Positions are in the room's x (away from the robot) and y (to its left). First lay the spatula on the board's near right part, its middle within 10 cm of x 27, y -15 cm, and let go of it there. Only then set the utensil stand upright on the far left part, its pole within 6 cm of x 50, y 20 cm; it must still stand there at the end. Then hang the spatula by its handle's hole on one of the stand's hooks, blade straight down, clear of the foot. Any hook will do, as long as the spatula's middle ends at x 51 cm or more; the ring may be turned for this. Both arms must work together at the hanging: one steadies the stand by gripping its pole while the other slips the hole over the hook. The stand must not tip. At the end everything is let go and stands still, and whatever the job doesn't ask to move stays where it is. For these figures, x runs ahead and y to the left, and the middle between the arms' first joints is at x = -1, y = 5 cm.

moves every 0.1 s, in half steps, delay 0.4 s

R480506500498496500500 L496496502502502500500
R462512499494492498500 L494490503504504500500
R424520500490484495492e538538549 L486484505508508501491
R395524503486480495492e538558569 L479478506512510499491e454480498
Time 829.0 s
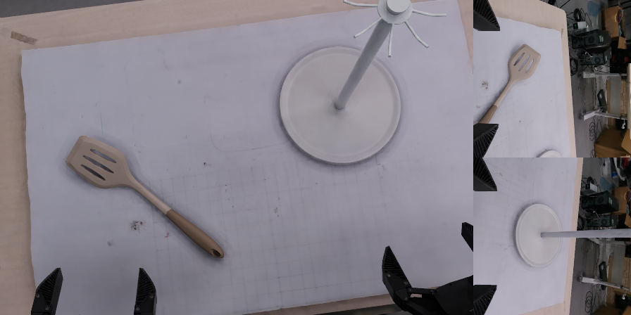C578 R566730275475559577595500531108e603658150 L454729262499557582600501501108e454659130

R373526503486474495487 L471474506514512499484e448478500
R367524507486472495491 L469470507514514499488
R367526507487472493489 L467470507514514499485
R369526511487474493493 L467468509516514499490
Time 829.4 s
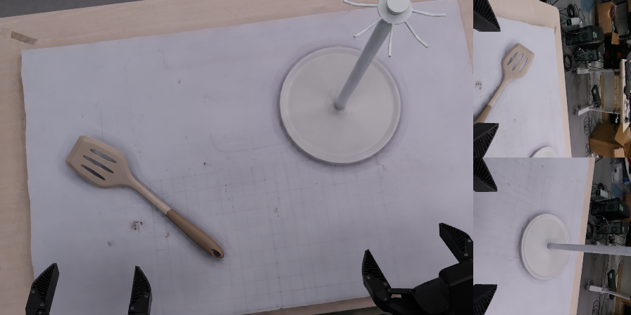C578 R553736274471566569592499539103e604665158 L453725264503551586600500496103e450657130

R365526509487474493489 L469472507514512499487
R367526511489474491492e432566617 L471476508512510499491
R367526509489474489489e424554620 L479482506510506499492
R369528511489474489492 L484486505506504500495
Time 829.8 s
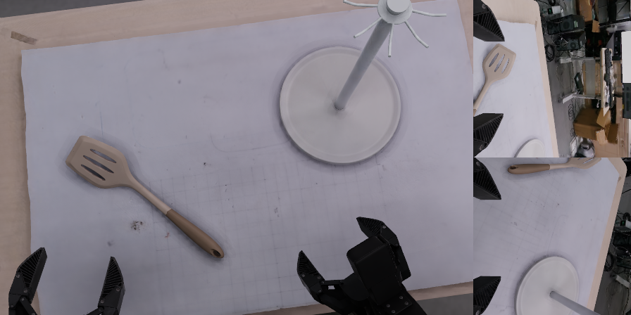C578 R528743273464576554583500555091e600680175 L447718266514541590599500485086e444655131

R371524509491476489490 L492494503
R377526506491476489493 L496496502
R407518504493482491493
R435512507495486494500e463496579
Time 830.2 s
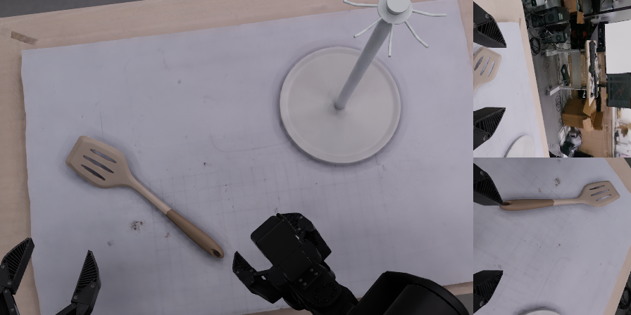C578 R503751273462584540572500569079e585690196 L443714267519535592598500480076e441654131

R471506508498494496500
R493500511
hold
hold
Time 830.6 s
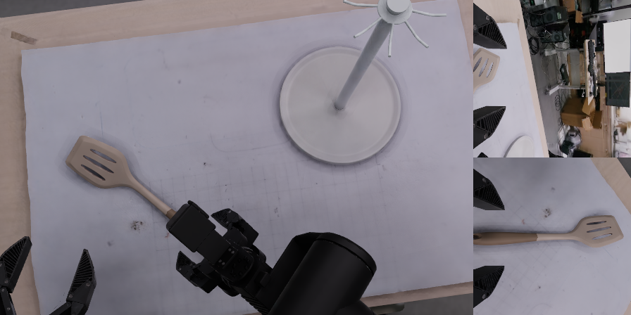C578 R484755272462588529562501578071e571693211 L443714267519535592598500480075e441654131

hold
R494516505500500500490
R489534509500500500490
R485558515500500500479
R478572518500500500483e497494542
R483562517500498498484e494492544
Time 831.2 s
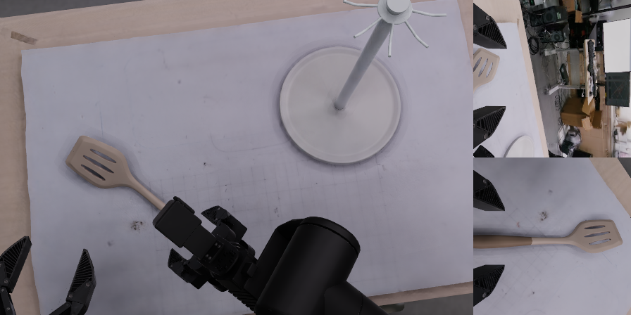C578 R483756274463588529562500578068e570692216 L443714267519535592598500480075e441654131

R492548519500498496491
R495524510500500498460
R496506500500500500460
R498498500500500500466
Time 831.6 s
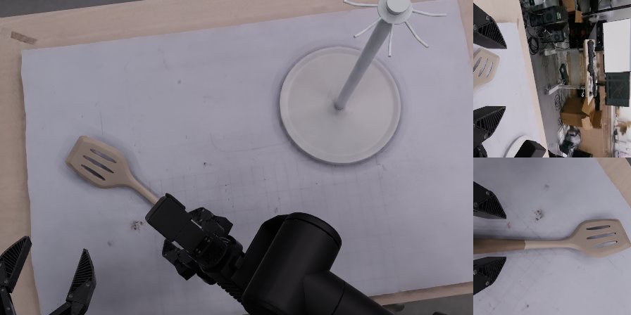C578 R478768277462588529562501578047e569692220 L443714267519535592598500480075e441654131

R500500500500500500481
R500500500500500500481
R500500498500500500481
hold
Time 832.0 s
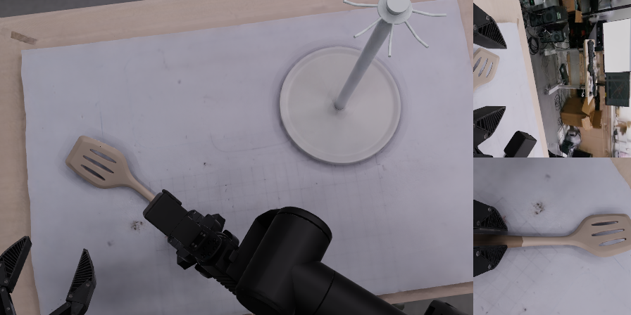C578 R478771278463588529562500578020e568691223 L443714267519535592598500480075e441654131

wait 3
R500480498
R500460498
R520442496500522502490
R541438487500542502490e518510451
R561464471498556502490 L519500512502506500500
R573492468500564500490 L536500523502510498500
R576506456496568502490 L568498546504518498500
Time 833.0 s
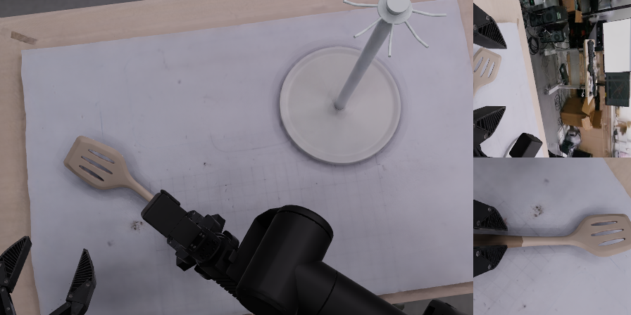C578 R480764278465588532567499575020e569691219 L443714267519535592598500480075e440655132

R572504454496568502490 L591498562506524499500
R574504458498570502490 L608494573506528497500
R572504458498568502490 L612496576506530497500
R578504460496566502490e514490449 L614492578508532497500
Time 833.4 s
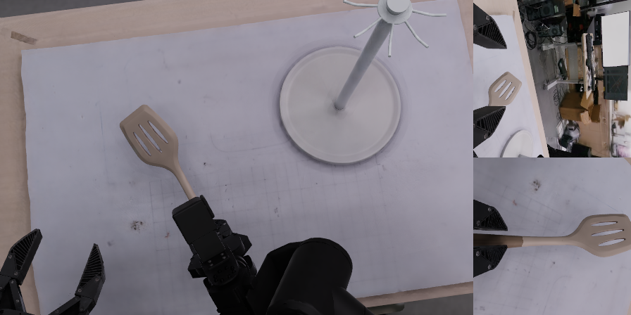C578 R493759273482588544592499539020e572692205 L450714271526533591596500473075e438658136

R583502467498566502490e511490461 L612494578506530497500
R600506480500566500490 L612494578506530499500
R610508485498566498490 L614492578508530497500
R625508496498568500490e512494479 L614492580506530497500
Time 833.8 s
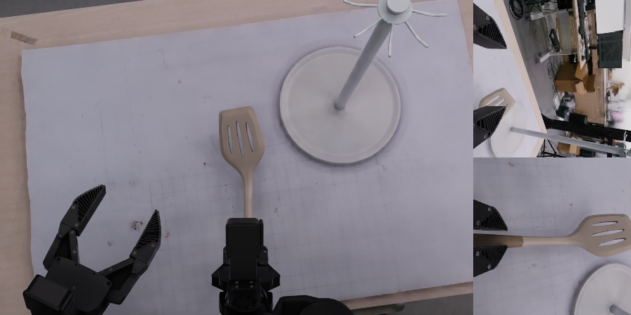C578 R509759266505588547599500489020e574691191 L472713285545529585588499453075e433670150

R628508505500566500490 L614494580506530497500
R616530510500554498490 L612490582506530495500
R590552507500544500490 L614492580504530494500
R548556502500522498490e510508525 L610490577506528497500
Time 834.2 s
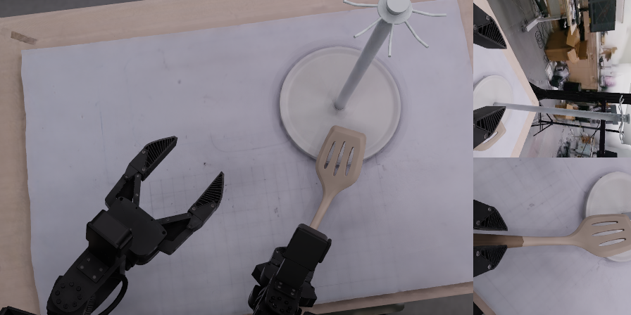C578 R530760264526589538583501444020e576689185 L495713300563525574576499435075e434682171

R518546505500506498490e512510529 L604492573506526497500
R501524506 L580494557504520496500
R501506506 L557496541502514498500
R502500504e515504515 L526500522500508500500
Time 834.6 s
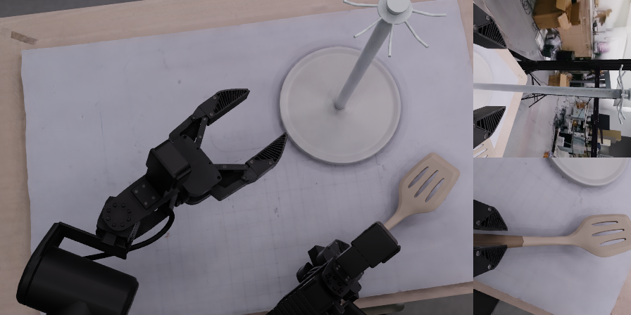C578 R549768264537589528561500421020e577689184 L518712314578520559561500420075e441689193

R502500504e515504515 L509498509e494494520
R501500506 Le489496507
hold
hold
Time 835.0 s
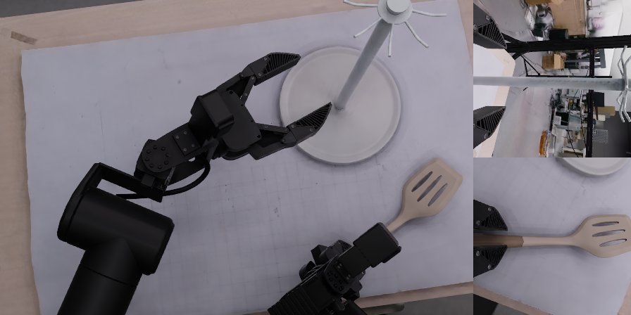C578 R549771265537589528561500421020e578690187 L530711322584517551551500414075e447689208

hold
hold
hold
hold
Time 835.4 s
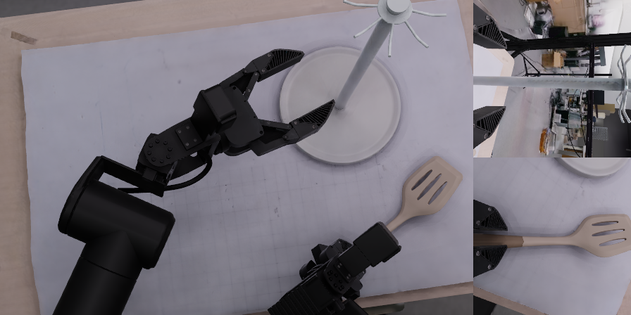C578 R549771265537588529562500421020e580690189 L529711323585518550551500414075e446689210

hold
hold
R502500500500500500525 L508502503
R502500500500500500525 L514502505
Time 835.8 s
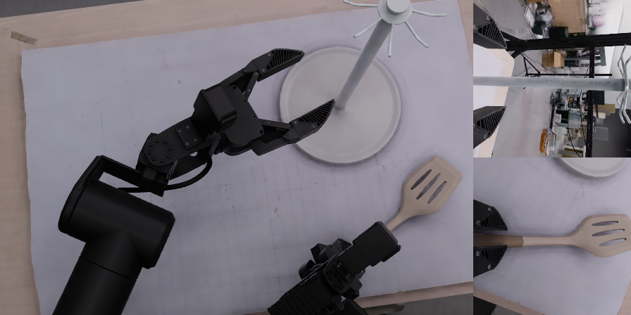C578 R549771265537588529562500421020e580690189 L530711323585518550551500414075e447689210

R500500500500500500523 L525504510502500500492
R500500500500500500509e515504515 L533506517502500500492
R498478500496496506500e537502517 L541508519502500500486e509492533
R500458502493490509500 L542508522502500500490e507490539
R498440506484476521511 L541510517502502502485
R498438500474460528511 L539506517500500502489
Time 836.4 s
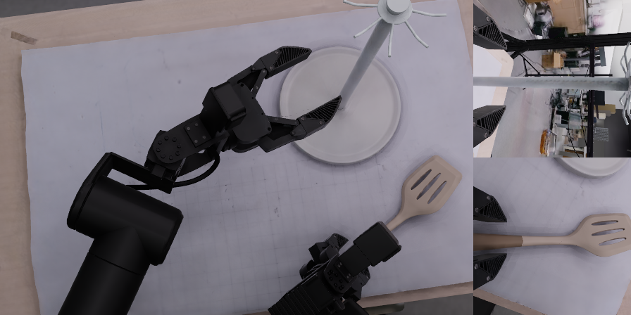C578 R549771265537589528561500421044e582690190 L534712325584517551551501414070e449689213

R509446509480466520513 L535504519500500500485
R509460511489476513508 L531504519500500500490e507488533
R502484496491492507505 L523504514500500500489e497486532
R504494498e480500480 L515504509500502502493
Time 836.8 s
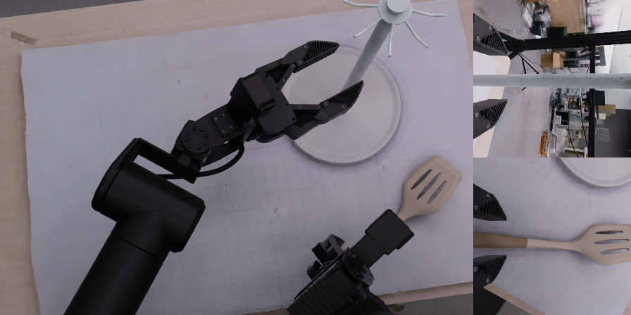C578 R547762263519596520575499433052e590689191 L542714329584517551552502414054e452687219

R497500494 L506504504500502502460
R498500496e508500503 L504500500500500500460
R498500496e510500505 L502500498500500500469
R498500496 L498500502500500500482
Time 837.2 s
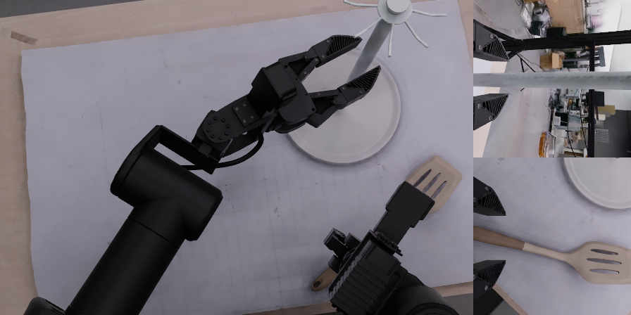C578 R548757265513598517581500442059e593688190 L546714332584517551552502414042e454686224

L498500502500500500482
L498500502500500500482
hold
hold
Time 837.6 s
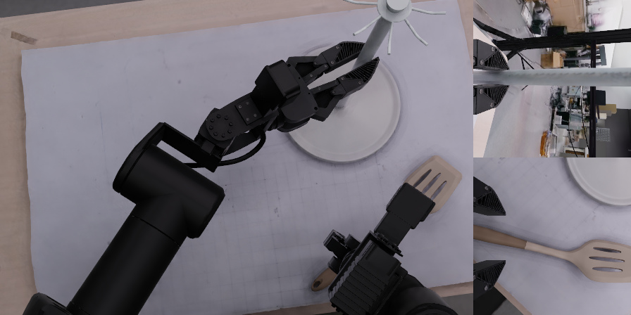C578 R548757265512598517581500441059e592688189 L547714332584518551551502414019e454685225

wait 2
R500500502500482502500 L498488500
R500500502498466502500 L498478500
R504498504498440500500 L478462500502498498490
R502498504496420502500e588482578 L464446503e450490496
R507498509496412500500e588476598 L433452504504494496490e439488489
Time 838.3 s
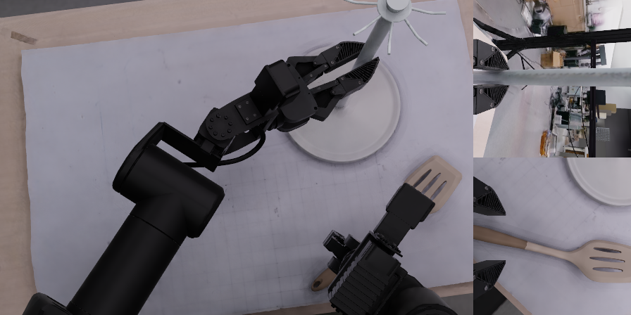C578 R548757264510598517584501445059e596688191 L547714332584518551551502414019e453685224

R509500511496412498500 L417464503504494498490
R507500511496412496500 L405478502502494496490
R507500511496412496500 L404482502504494496490
R505500510496412496505 L405476502506494497490
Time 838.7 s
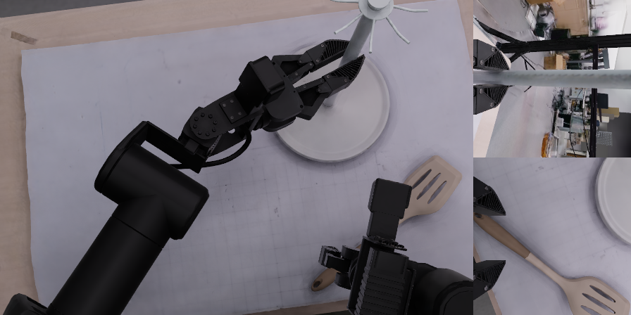C578 R547757264500599516600501494059e608685203 L538711332583519553554501416019e446684222

R505498510498412496505 L405474502504494496490
R505498510499412494505e501462606 L405476502504494496490
R505498510499412494500e505448613 L403476504504494496490
R505496512501410492500 L401476506504492496490
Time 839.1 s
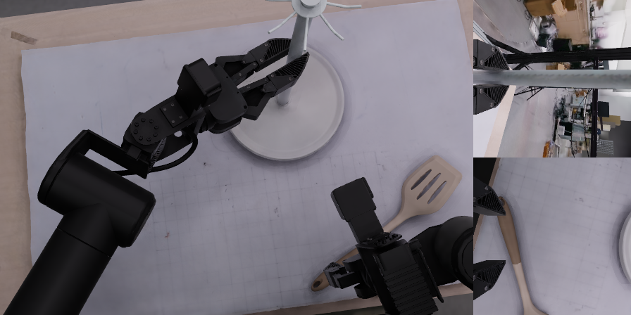C578 R547757263493599509583501555060e616679223 L517711332580520557558501418019e435682217

R503492508501404492500 L399480506504492496490e474492476
R506494504501398490500e495378638 L401482504504494496490e478492478
R512494505503394488500e481364635 L401482504504492496490
R520496506503390488500e466362622 L413480507504492498490
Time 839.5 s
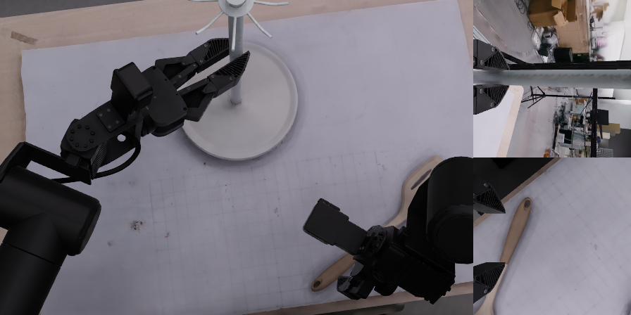C578 R547758264492600502538501592065e616670243 L497711332577520561562501421019e427680212

R524496504505388486500e455366605 L425480506504494498490
R526496504505408486505e455394577 L452478504506498497490
R526498504503434488505e462424551 L465480505506498497490
R515498507502470494500 L486480505
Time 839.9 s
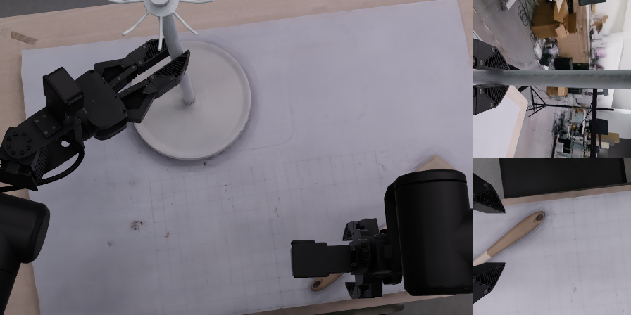C578 R545757264494600499480500598065e614653263 L477711332574520565566501425019e422678208

R508500505502492498500 L498480504
L504478504
L504478504
L504478504
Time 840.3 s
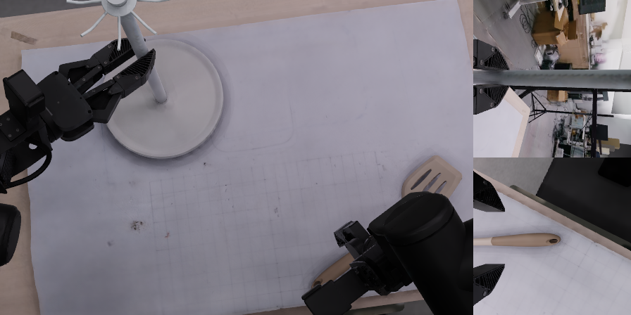C578 R548757265500600500438500578069e608638274 L469711332573520566567501426019e420676207

L504478504
L504482504
L504488502
L502492502
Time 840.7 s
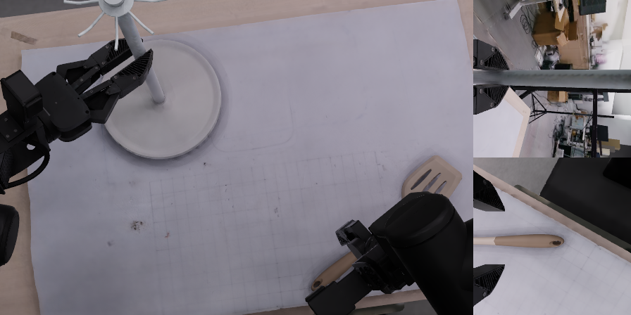C578 R549757265500600500438500578069e607637275 L469711332573519566567501426019e420676207

L500494502
hold
hold
hold
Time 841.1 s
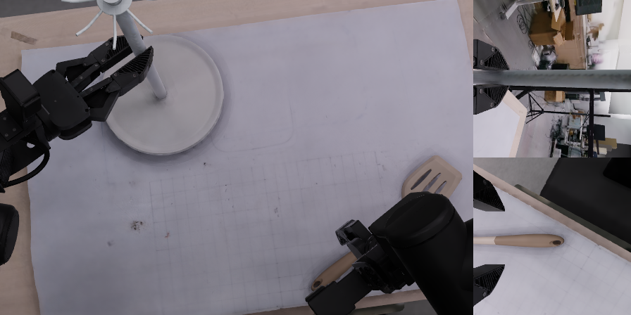C578 R548757265500600500438500578069e607637275 L469709333573518566567502426019e420676207

hold
L500514500
L500526500
L500538498
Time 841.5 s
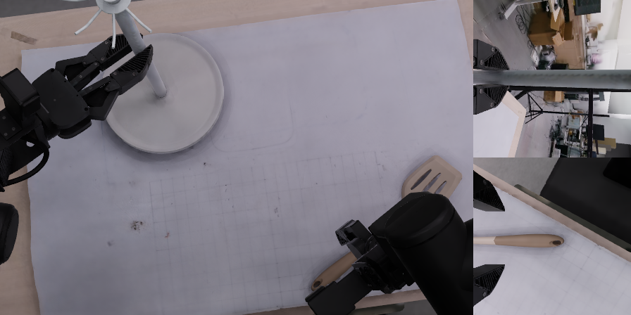C578 R548757265500600500438500578069e607637275 L469708333573517566567502426019e420677207

L502540498
R500516500500500500491 L502524498498500500518
R500532500500500500491 L500510500498500500518
R502554500500502498479 L500512496498500502516
R502570500500502498483 L501526492494500503506
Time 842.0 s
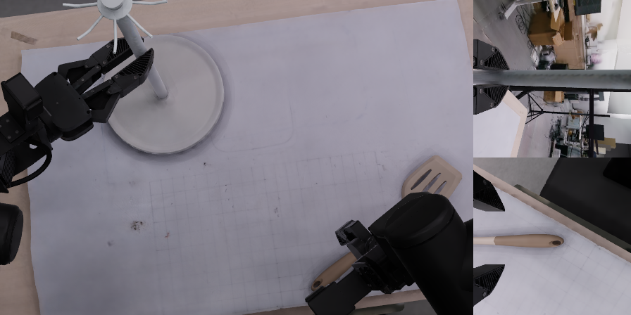C578 R548757265500600500438500578069e607638275 L469714333573517566567502426019e422678208

R502562498498500500484 L501528490494500503500
R504546498498500500491 L499530490494500503500
R506524502500502498460 L499524492
R502508502500500500460 L499514494
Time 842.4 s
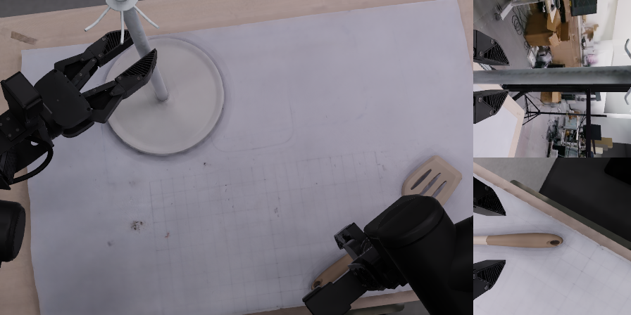C578 R548766265500600501438499578051e605642274 L470711334573515567567503426035e423678209

R500502504500500500466 L498508498
R502500504500502500480 L500504498
R503500506502502498480
R503500506502502498480
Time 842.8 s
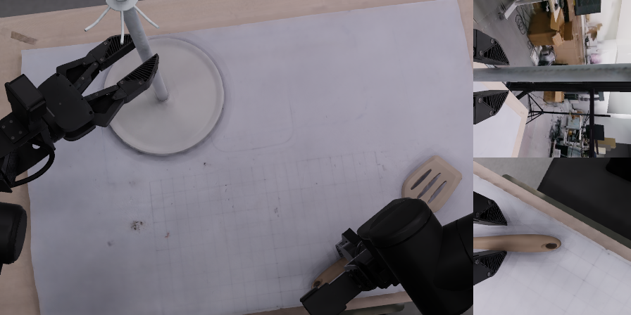C578 R548772264500600499437500578020e603646273 L470714333573517566567502426035e423678209

hold
hold
hold
hold
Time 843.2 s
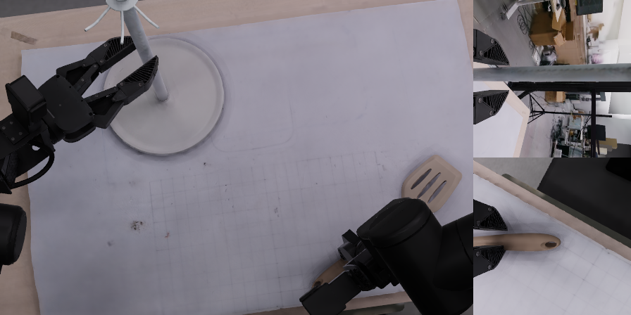C578 R548772264500600500438500578020e603646273 L470714333573517566567502426035e423678209

R502478502 L501500506
R502454502 L505500514
R489414509495504508490 L506498519
R480386522493508513490 L504496518
R461378559488520527490 L501498512500500500465
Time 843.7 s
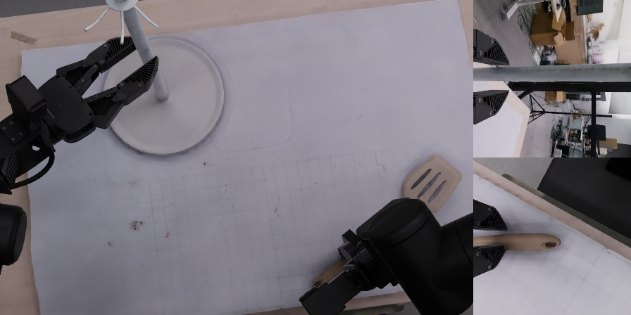C578 R549771265501600500438500579020e605644273 L470715333573518566567502426035e423678209

R445384580483530539490 L501498506500500500465
R441388605484540545490 L502498502500500500475
R439392611486542549490e571488446 L498498502500500500482
R438394613490542553490e556504449 L498498502500500500482
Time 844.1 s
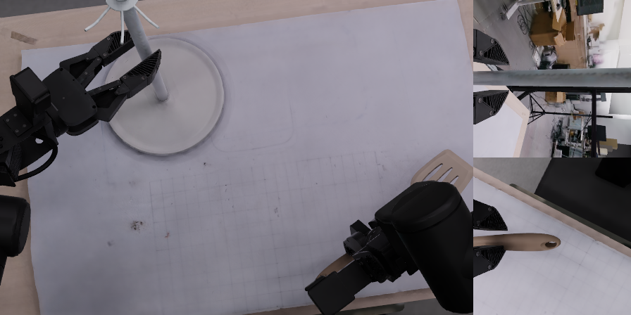C578 R545752267491599492443501582020e613635272 L470715336573518566567502426026e424678211

R439400603490542553490 L498498502500500500482
R439400601494540554490 L498492502
R439398603498540554490 L498488500
R443400602501540554490 L499486494
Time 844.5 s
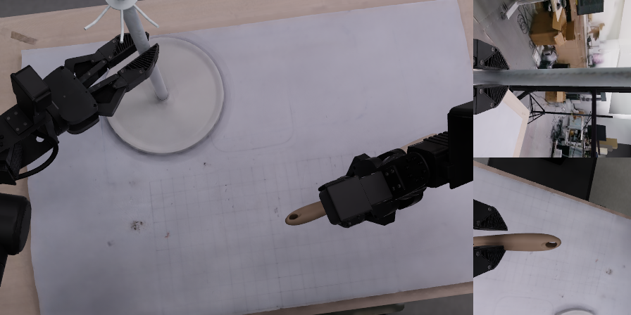C578 R532730287455589489469497595020e627629264 L471715336573518566567502426019e424678212

R442400599505538555490 L497484488
R442402597510538553490e495542492 L497488486
R440402595512536551490e484550499 L497492488
R418420571510528549490 L499496492
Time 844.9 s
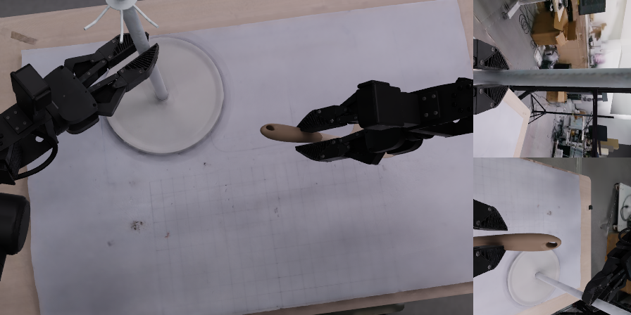C578 R519709308423564505500493600020e631632259 L471715335573519566567501426019e423678211

R403440556510522543490 L500502496
R410474521506510527490
R430494500501502514490
R462500497
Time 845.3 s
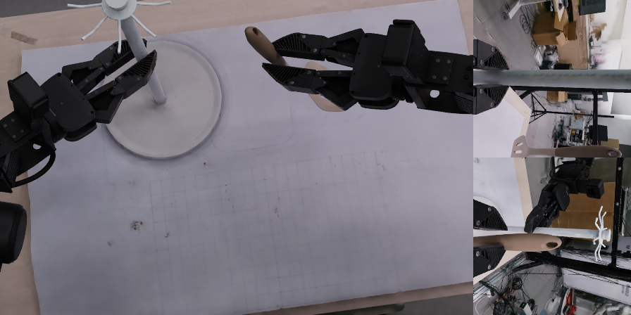C578 R506690329410532531530490595020e628639259 L470715333573518566567502426019e422678209

R484496497
R498494500
R498492500
R498492500
